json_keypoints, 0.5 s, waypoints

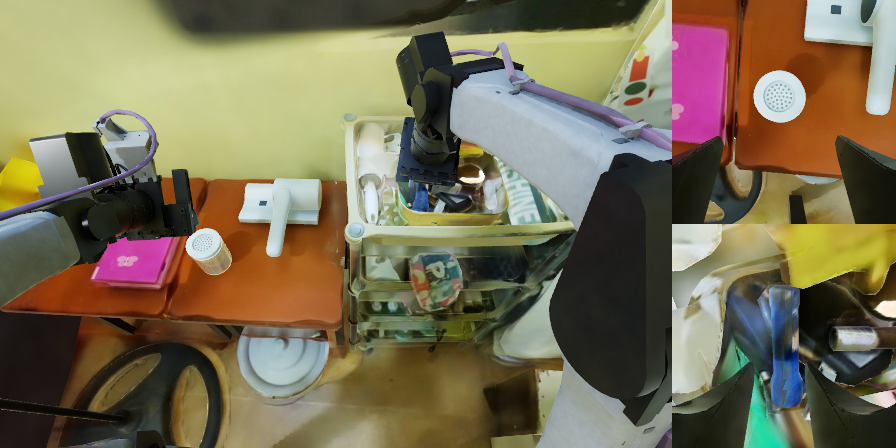R 438 -120 261, 44 -10 -89, -17 -98 2, 38. L 366 311 241, 71 6 -70, 9 -100 0, 86. Camera 53 -13 724, 54 6 -84, 6 -100 -4
{"right": {"points": [384.9, -108.6, 368.0, 442.7, -91.4, 260.3, 432.5, -148.8, 261.4]}, "left": {"points": [281.1, 302.9, 325.7, 371.0, 257.7, 241.4, 361.2, 363.5, 241.2]}}

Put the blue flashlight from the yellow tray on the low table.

{"right": {"points": [387.3, -114.3, 356.2, 442.5, -95.5, 247.4, 432.9, -152.5, 248.1]}, "left": {"points": [281.1, 303.4, 325.6, 371.3, 257.9, 241.6, 361.6, 364.4, 241.6]}}
